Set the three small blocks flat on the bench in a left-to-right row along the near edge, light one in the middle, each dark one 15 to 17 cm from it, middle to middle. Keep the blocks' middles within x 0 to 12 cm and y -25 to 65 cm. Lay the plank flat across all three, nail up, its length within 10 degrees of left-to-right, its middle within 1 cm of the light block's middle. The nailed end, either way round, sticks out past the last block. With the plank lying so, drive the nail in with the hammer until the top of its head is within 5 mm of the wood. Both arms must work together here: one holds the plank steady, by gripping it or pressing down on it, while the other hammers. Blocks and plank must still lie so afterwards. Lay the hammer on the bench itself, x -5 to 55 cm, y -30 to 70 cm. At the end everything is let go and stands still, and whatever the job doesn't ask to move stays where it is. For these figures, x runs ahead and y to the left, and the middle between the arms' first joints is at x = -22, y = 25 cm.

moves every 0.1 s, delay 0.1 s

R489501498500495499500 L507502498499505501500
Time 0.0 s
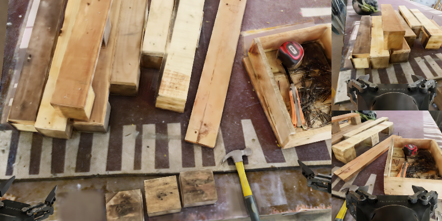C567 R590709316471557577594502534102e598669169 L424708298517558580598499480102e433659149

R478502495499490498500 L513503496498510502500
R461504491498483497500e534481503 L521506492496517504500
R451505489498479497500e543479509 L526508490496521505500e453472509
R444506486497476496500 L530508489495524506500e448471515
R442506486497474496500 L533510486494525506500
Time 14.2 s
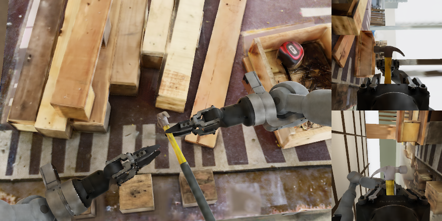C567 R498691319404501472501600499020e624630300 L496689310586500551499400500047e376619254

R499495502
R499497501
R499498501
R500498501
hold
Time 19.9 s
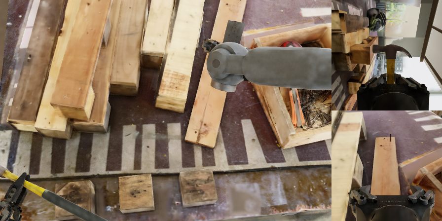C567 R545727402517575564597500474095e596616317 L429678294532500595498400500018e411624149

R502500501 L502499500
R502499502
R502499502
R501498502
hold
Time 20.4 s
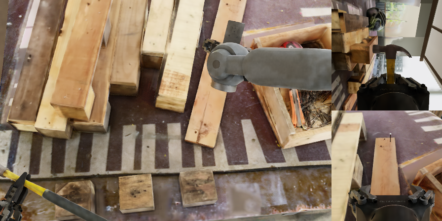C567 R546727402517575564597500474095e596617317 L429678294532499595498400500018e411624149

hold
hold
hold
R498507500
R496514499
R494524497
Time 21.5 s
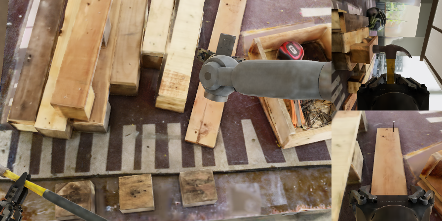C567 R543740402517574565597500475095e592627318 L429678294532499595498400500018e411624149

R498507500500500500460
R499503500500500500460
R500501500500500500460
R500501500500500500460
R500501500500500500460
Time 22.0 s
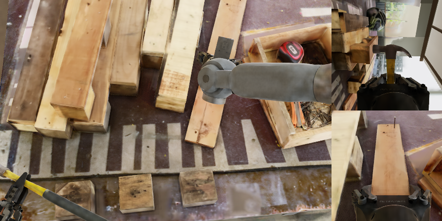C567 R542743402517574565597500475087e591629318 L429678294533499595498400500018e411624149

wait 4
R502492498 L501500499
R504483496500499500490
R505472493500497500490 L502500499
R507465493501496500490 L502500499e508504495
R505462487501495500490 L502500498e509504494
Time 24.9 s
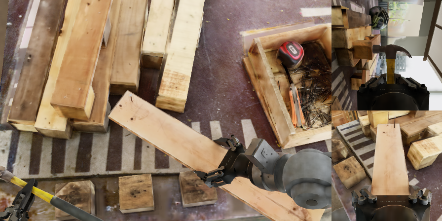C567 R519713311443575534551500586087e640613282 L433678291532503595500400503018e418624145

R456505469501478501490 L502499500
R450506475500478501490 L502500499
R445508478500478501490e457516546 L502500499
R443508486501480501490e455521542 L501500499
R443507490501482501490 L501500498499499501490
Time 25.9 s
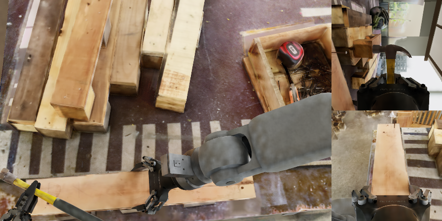C567 R475721292434575494492500600087e603621314 L435678290532504595501400504018e420623144

R494497501 Le504503498
R498497501 Le504503498
R498497500
R498497500
R498497500
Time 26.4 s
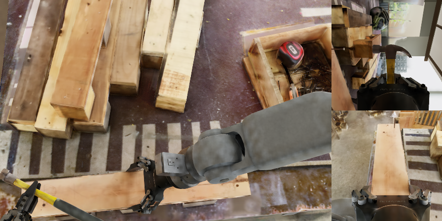C567 R474721292434575493490500600087e601622315 L435678289532504595501400504018e421624143

R499498500
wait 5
R500506500 L500508500
R500513500 L500517500
R501518500 L499527500
R501518499 L498531500
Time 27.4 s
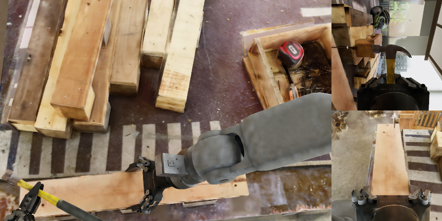C567 R473723292433574493490500599087e601623315 L435682290532504595501400503018e421627144

R501514499 L498532499
R501512499 L498532499
R501508499 L498526499
R501505500e502505499 L497520500
R501503499 L498510500e494503504
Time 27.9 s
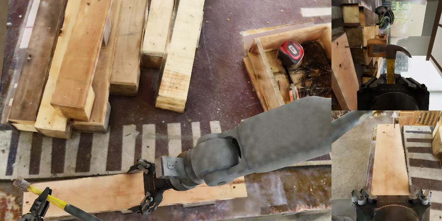C567 R473728292434574493490500599087e600626315 L435696290532504595501400503018e419636147

R501502500 L499504499e495499503
R501502500
R501502500
R501502500
R501502500
R501502500
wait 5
L499472498512501496490
L497445496524501491490
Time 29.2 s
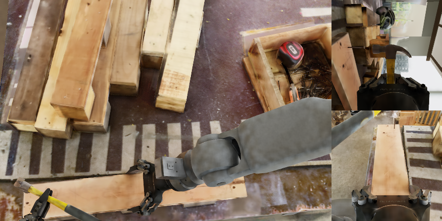C567 R473728292433574493490500599087e600627315 L435695289532500595500400500018e418638147

L494443490526500490490
L493453485524500491490
L495476490513500495490
L498496498
hold
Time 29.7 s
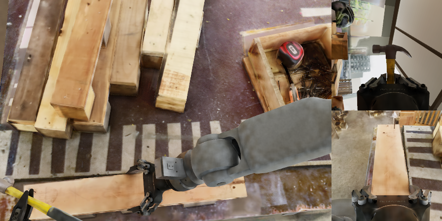C567 R473728292433574493490500599087e600627315 L433673285530463588488407465018e420645148

hold
L504567510476500509490
L507633519452500517490
L501526500491500503490
L496388483540501486490
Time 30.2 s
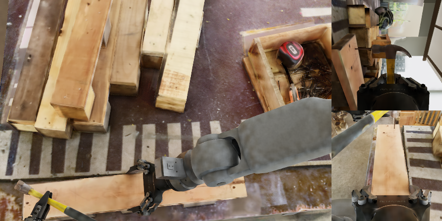C567 R473728292433574493490500599087e600627315 L434699288532496595498400496018e418642149

L494412487532500489490
L498480498508500498490
L504571510476500509490
L506635519453500517490
L500528500491500503490
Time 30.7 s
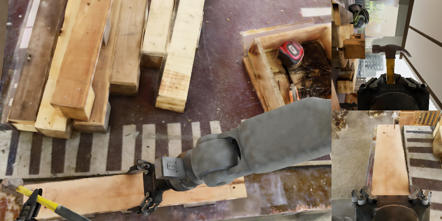C567 R473728292433574493490500599087e600627315 L434693288532488594496401489018e420645148

L495387483540500485490
L494409487532500488490
L500477498508500498490
L501502500
hold
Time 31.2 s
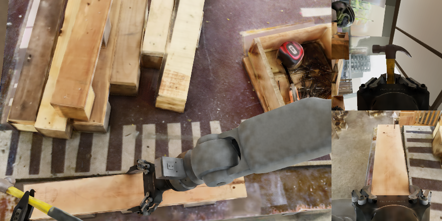C567 R473728292433574493490500599087e600627315 L433674285530463588488407465018e420646148

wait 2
L503568509476500509490
L505637517453500517490
L499530498491500503490
L494388482540501485490
L493411486532500488490
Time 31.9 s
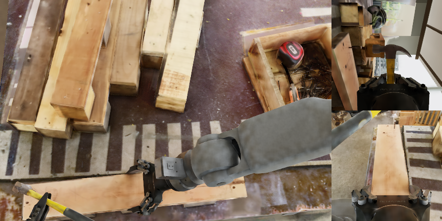C567 R473728292433574493490500599087e600627315 L433690286532481593494402483018e418644149

L498481498508500497490e502507502
L503572510476500509490
L506635519453500517490
L500528499491500503490
L495387482540500485490
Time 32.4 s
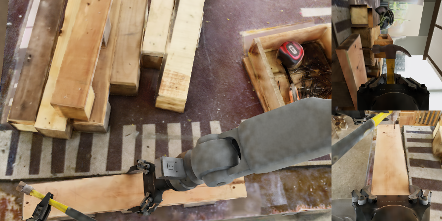C567 R473728292433574493490500599087e600627315 L434702288533496594499400496018e418645149

L493411486532499488490
L499480498508500498490
L504572510475500509490
L506635519453500517490
L500527499491500502490
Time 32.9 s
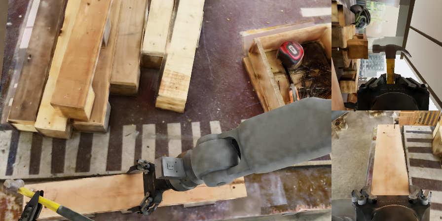C567 R473728292433574493490500599087e600627315 L434696288532488594497401489018e420646149

L494387483540501485490
L493411486532500488490
L498481497508500498490e502507502
L504572509476500509490
L506635519453500517490
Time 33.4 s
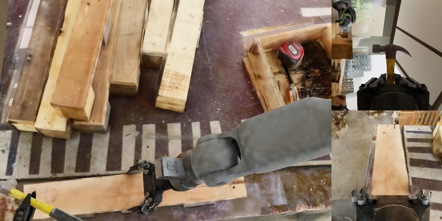C567 R473728292433574493490500599087e600627315 L433683285531470590490405471018e421648149

L500528500491500503490
L495388483540500485490
L493411486531499488490
L498476497508500497490
hold
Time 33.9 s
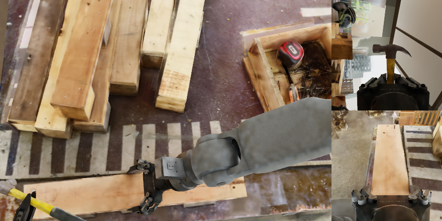C567 R473728292433574493490500599087e600627315 L432678284530463588488407465018e421648149

hold
hold
L500504500
L501507500
L501505500
hold
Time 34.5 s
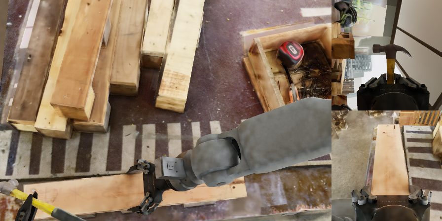C567 R473728292433574493490500599087e600627315 L433680284530464588488407466018e421649149

L503566509477500509490
L506633518453500517490
L501527499491500503490
L496389483540501486490
L494412486532500488490
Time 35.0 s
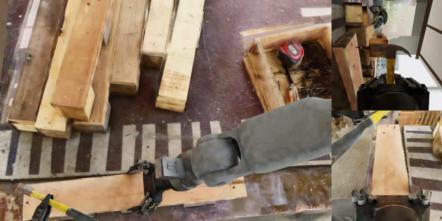C567 R473728292433574493490500599087e600627315 L434694286532481593494402482018e419647150

L498481497508500497490
L504572510475500509490
L507635519452500517490
L500526499491500503490
L495388483540500486490
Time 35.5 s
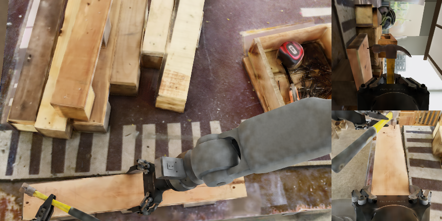C567 R473728292433574493490500599087e600627315 L434706288533496594498400496018e419648150

L494413487531499488490
L500480497508500497490
L504572509476500509490
L506635519453500517490
L500528499491500503490
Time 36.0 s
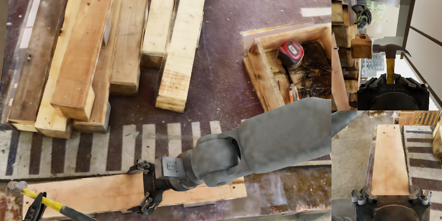C567 R473728292433574493490500599087e600627315 L434701287532488594496401489018e421650150

L496388483540501485490
L494414487531500488490
L498482498508500498490
L504571509476500509490
L506634518453500517490
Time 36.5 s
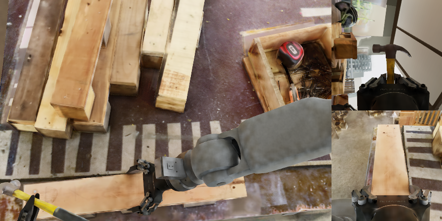C567 R473728292433574493490500599087e600627315 L433687285531470590490405471018e421651150

L500526499491500503490
L495388483539500485490
L494410486532500488490
L500477497508500498490
L501502500e504502499
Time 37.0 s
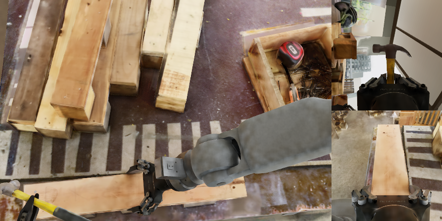C567 R473728292433574493490500599087e600627315 L433683284530463588488407465018e422651150

hold
hold
hold
hold
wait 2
R501500500500500500516 L498503506495499500490
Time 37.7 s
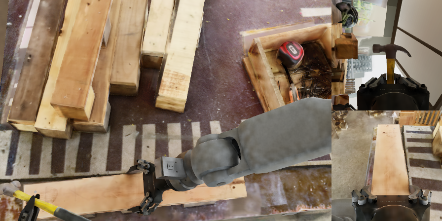C567 R473728292433574493490500599087e600627315 L433683284530464588489407466018e423651149

R501500500500500500516 L496507511490498501490
R500499500499500501514 L494510517484496502490
R495494500500500502505 L493513523480494503490
R500487501 L493512525478494503490e490472496
R505478500 L494511527477494503490e486474499
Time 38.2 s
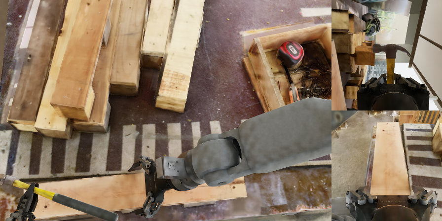C567 R474728292434575493490500600101e601626314 L428690292523491597492401492018e422644147

R510470502 L495512527476495503490
R513467503 L496512527477494503490
R517466506500503501500 L495514527477494504490
R521466510500507502500 L496517526477495503490
R526469515501511503500 L496520526477495504490
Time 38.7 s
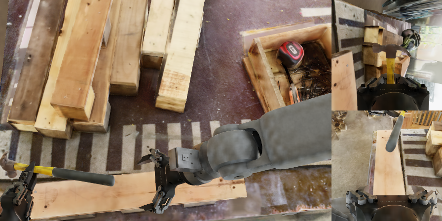C567 R481715294434575495493501600101e611618309 L423702306511537592495407537018e411638152

R530472520501514503500 L495524525477494504490
R532474521500515502500 L495529525477494503490
R533475521500515502500 L495534524476494503490e451522576
R532475521501515502500 L493537521476494504490e457516584
R531476520501515502500 L491537520476494504490
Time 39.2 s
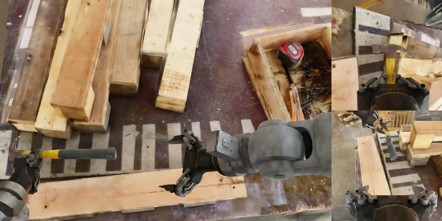C567 R497702305432573513519500598101e631613294 L420718317499574567492433574018e388647181

R523481514501511502500 L491537513477494504490
R516486510501508502500 L488535508478493505490e496524565
R507493505500504501500 L493534502481494504490e512544541
R501497501 L498529504486495502490
R499498500 L496522502493497501490
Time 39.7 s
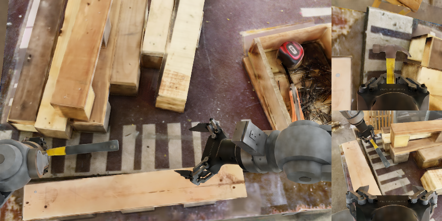C567 R506696311434571523533500594101e640612282 L418736320490593534487465593018e379656215

R499498500 L496516502
R499498500e498492502 L497509500e506511498
R499498500e498492502 L498505499e505508498
L498502499
L497501500
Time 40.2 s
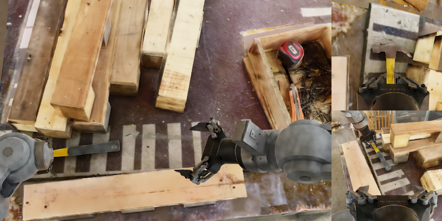C567 R506696312434571524533500594101e640610282 L418741321489595531485468594018e382662218

L497501500
L497501500
L498501500
hold
hold
L500500499499500500521
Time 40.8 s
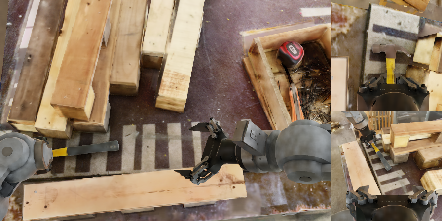C567 R506696311434571524533500594101e640610282 L417741321489595531485468593018e382662218

L500500499499500500521
L500500500500500500518
L500501498500500500506
L501491497501500500500
L502480496504500500500e499497489
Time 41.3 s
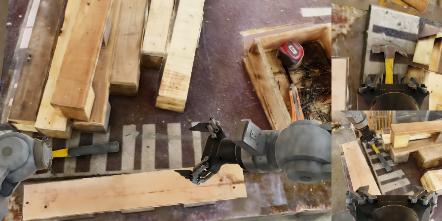C567 R506696311434571524533500594101e640610282 L417741321488594531485468593038e382661217

L503467495507500500500e497492480
L504461492508500500500
L500453494511501501500
L498452493512501501500e503493462
L495455493512501501500e514508456
